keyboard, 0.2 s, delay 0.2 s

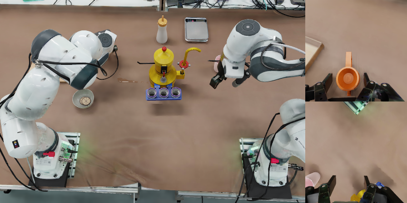R 293 905 537, 0 100 1, -74 1 -67, 62. L -292 1137 881, -20 86 46, 92 1 38, 69. Camera 1158, -1 90 44, 100 1 0

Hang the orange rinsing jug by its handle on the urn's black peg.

-
